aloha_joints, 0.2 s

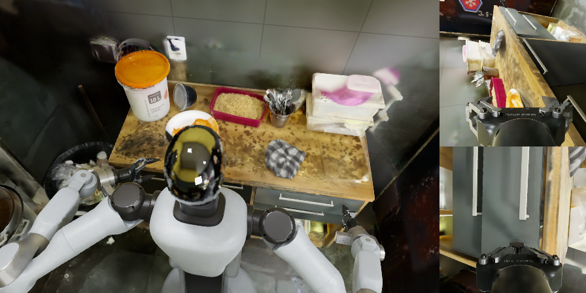R joints -136 38 66 98 -35 17 6, 322 -572 -75, 87 4 -50, 50 3 87, 0. L joints 159 -49 -96 -134 37 -46 -4, 270 252 130, 59 -71 -38, -24 29 -93, 99. Camera -360 -113 1205, 58 10 -81, 16 -99 0
[2.776, -0.857, -1.679, -2.334, 0.654, -0.805, -0.073, 0.97, -2.369, 0.668, 1.154, 1.715, -0.609, 0.305, 0.104, 0.00]

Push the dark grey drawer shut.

[2.776, -0.857, -1.679, -2.334, 0.654, -0.805, -0.073, 0.98, -2.352, 0.654, 1.148, 1.713, -0.600, 0.297, 0.098, 0.00]
